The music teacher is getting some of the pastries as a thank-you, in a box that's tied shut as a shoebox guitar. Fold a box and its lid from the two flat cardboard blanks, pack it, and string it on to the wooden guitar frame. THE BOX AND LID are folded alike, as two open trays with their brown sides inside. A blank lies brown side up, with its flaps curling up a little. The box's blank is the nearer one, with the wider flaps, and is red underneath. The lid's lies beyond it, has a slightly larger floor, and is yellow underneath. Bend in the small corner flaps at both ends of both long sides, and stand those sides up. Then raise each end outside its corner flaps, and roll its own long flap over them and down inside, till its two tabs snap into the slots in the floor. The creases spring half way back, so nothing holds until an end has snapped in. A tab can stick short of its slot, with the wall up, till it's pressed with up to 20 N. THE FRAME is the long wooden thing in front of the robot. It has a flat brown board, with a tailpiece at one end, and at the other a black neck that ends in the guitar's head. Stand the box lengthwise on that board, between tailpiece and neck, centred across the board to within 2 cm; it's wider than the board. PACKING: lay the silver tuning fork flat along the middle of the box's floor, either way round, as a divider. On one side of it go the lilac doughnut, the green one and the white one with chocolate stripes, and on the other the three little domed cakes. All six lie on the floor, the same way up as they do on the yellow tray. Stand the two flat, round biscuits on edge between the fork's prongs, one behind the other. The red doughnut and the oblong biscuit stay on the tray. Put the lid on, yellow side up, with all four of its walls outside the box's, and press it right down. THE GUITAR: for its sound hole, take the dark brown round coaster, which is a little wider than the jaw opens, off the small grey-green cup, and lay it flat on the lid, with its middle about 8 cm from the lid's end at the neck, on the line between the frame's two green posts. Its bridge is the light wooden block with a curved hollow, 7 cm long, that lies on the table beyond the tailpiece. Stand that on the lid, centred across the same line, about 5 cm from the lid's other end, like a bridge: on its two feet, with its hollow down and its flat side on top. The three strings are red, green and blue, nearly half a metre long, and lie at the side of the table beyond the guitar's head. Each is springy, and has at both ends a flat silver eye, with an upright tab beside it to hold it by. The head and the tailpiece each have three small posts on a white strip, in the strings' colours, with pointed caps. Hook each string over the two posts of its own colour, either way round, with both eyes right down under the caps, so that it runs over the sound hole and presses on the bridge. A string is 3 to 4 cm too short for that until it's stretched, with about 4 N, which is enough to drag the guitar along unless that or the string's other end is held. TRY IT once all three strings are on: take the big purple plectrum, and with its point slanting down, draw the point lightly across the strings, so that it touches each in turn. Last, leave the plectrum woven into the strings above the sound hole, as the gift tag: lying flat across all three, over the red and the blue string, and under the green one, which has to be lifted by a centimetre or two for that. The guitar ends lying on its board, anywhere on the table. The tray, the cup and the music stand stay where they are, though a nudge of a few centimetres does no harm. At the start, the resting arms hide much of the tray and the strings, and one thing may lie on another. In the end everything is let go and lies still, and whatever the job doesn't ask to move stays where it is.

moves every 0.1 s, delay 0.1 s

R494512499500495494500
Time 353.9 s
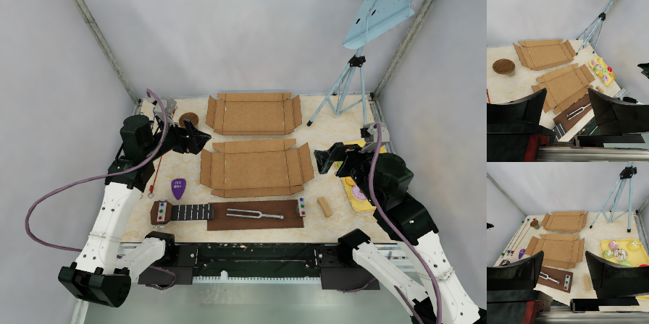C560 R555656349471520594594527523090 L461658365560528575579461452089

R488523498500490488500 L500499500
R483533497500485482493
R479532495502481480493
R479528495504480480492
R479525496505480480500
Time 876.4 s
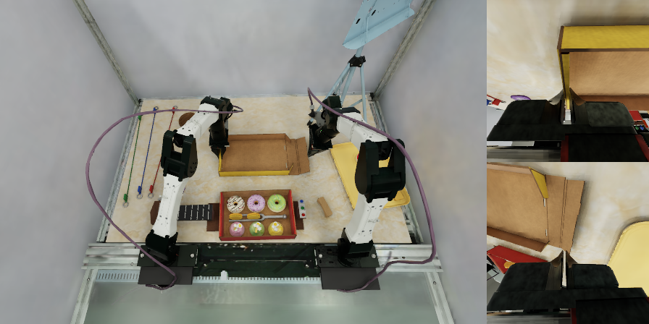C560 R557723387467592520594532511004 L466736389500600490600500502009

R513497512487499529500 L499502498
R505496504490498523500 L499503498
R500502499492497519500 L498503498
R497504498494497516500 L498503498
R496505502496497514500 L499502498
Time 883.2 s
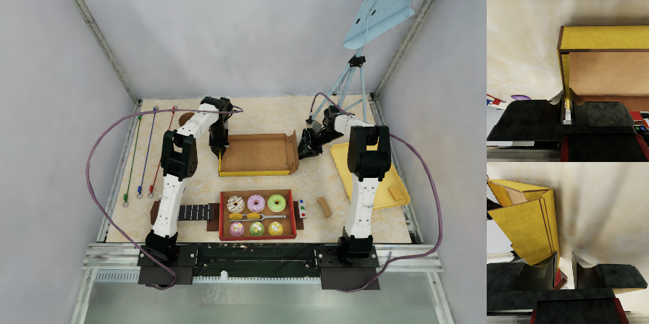C560 R545736391431572507573569501029 L466736389500600490600500502009

R498484501501501504509 L500502499
R501483501502501504507 L500502499
R503480501502501505506 L500502499
R502478501502501505506 L500502500
R501476502503500506507 L500502499
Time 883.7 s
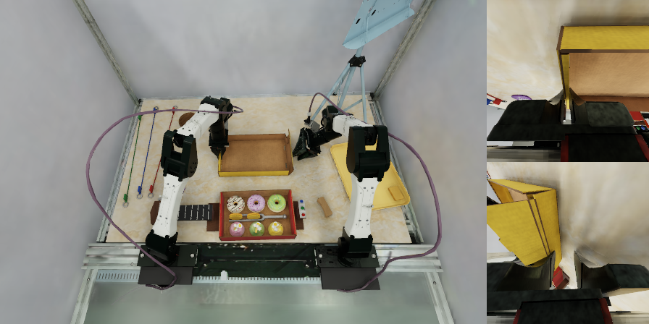C560 R544736390430571506572570499040 L465736389500599490600501501009

R499474503503500506500 L500502499
R497472504504500506505 L500502499
R496470505505500506500 L500502500
R495472506505500506500 L501502499
R496474506506500504500 L500502499
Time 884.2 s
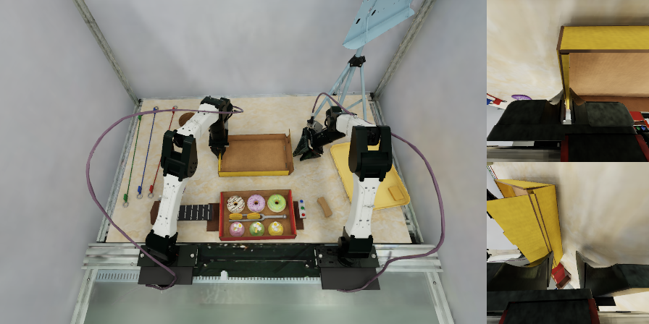C560 R546734390428569505569573496047 L465736389500599490600501501009

R495475507506499503500 L501502500
R496476507506499503500 L500502500
R496477507506499503500 L500502499
R496478506506500503500 L500502500
R497480506506500502500 L500502500
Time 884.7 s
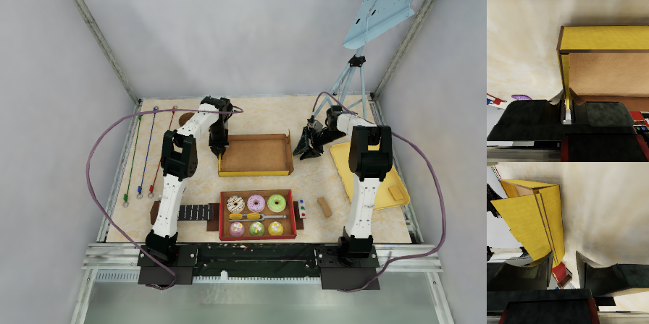C560 R545733390426567505567574497047 L465736389500599490600501501009

R497480506506500502500 L500502500
R497480506506500502500 L501502499
R497480506506500502500 L501502499
R497480506506500502500 L501502499
R497480506506500502500 L500502500
R497482506506500502500 L500502500
R498488504504500501500 L500502500
R499497502 L500502500
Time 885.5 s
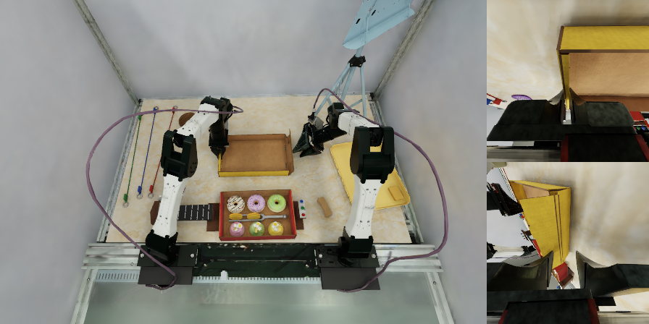C560 R545728391425566508566575500047 L465736389500599490600501501009

R499502501 L500502500
R499504501 L501502500
R499504501 L501502500
R500504501 L501502500
R500504501 L500502500
R499504501 L500502500
R499504501 L500502500
R499504501 L501502500
R500504501 L501502500
R491506500499500504500 L501502500
R483508500499500508500 L500502500
R483508500499500507500 L500502500
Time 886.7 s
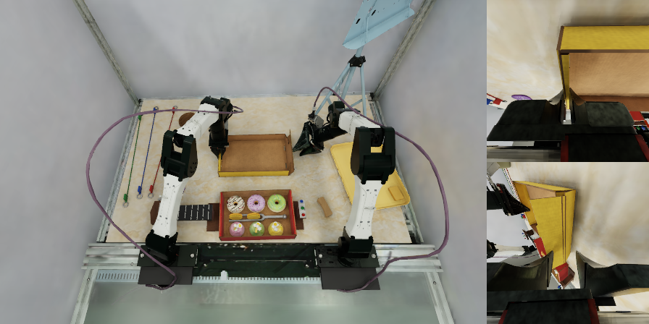C560 R544726391424564509565576502047 L465736389500599490600501501009

R479512497498500506500 L500502500
R478515495496499504500 L501502500
R478516494496500503500 L501502500
R483515495496500502500 L501502500
R486517494495501497500 L500502500
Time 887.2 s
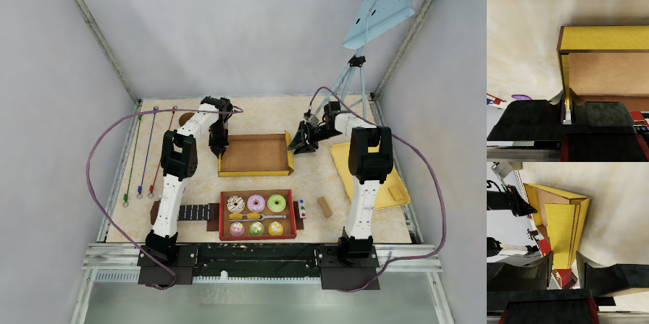C560 R538726392420559510559580505047 L465736389500599490600501501009

R488516495495501493500 L500502500
R487517495496501490500 L500502500
R489517495496500491500 L501502500
R490516496497501487494 L501502500
R491514497497502483494 L501502500
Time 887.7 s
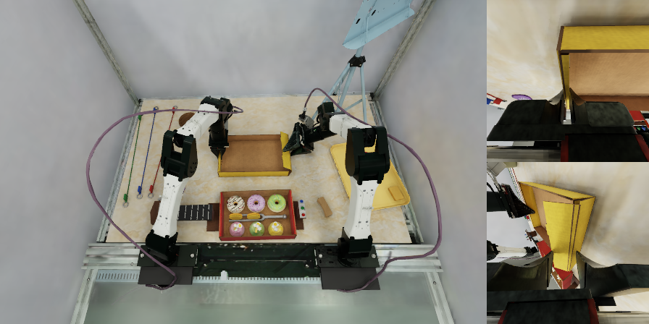C560 R535728392422562509563578503047 L465736389499599490600501501009

R493513498498502482495 L501502500
R494510499498501486500 L501502500
R498508500498502490500 L502502500
R500507500498502493500 L502502501
R499507500498502494500 L502502501
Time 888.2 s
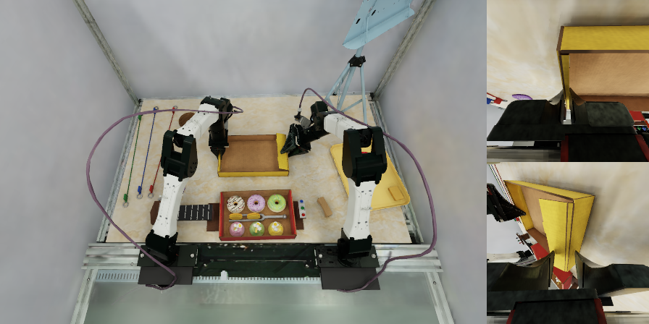C560 R533729391430571509571570503043 L465736389499599489600501501009

R499507500498501495500 L501502501
R499507500499501495500 L502502501
R499507500499501495500 L502502501
R499507500499501495500 L502502501
R499507500499501495500 L501502501
R499507500499501495500 L501502501
R499507500499501495500 L502502501
R499507500499501495500 L502502501
R500506500499501496500 L502502501
R500505500499501497500 L502502501
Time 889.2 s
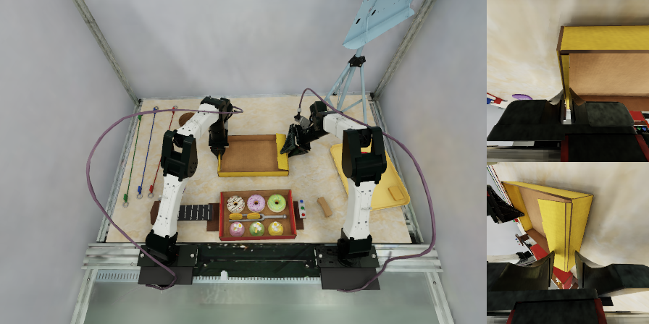C560 R533730391432572509573569502043 L465736389499599489600501501009

R500504500 L502502501
R500504500 L502502501
R500504500 L501502501
R500503500 L501502501
R500503500 L501502501
R500503500 L502502501
R500503500 L502502501
R500503500 L502502501
R500503500 L501502501
R500503500 L502502501
